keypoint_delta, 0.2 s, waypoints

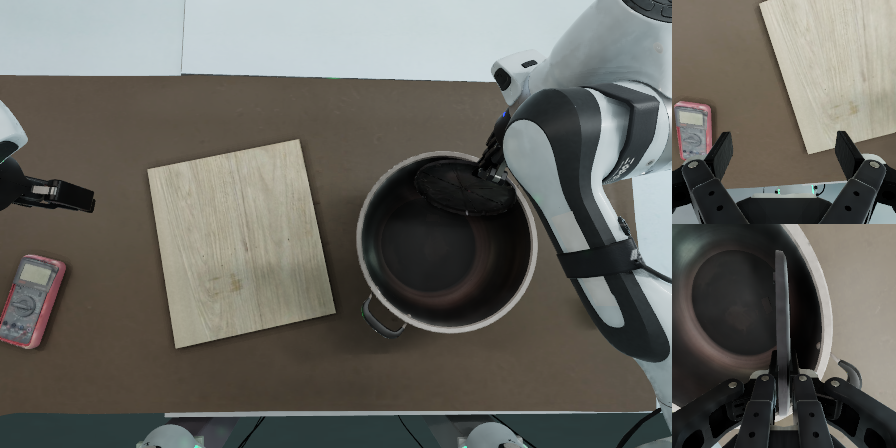R 272 627 176, -7 98 -18, 36 20 91, 11. L -395 541 96, -1 100 -4, 100 0 -10, 87. Camera 879, 2 99 12, 100 -2 0

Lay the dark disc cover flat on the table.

R496484492505503515498498495
